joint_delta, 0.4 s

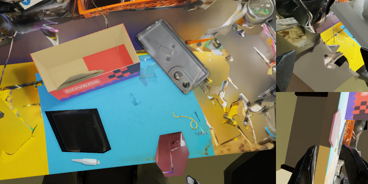R joints 40 -55 37 -3 -67 5 -50, 84 -183 7, 83 45 -34, 29 17 94, 34. L joints 57 70 89 -3 -47 42 -82, 160 354 254, 70 -40 -59, -47 -88 4, 82. Camera 134 6 846, 17 -9 -98, 0 -100 9

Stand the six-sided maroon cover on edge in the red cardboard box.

R478506503486498501534494
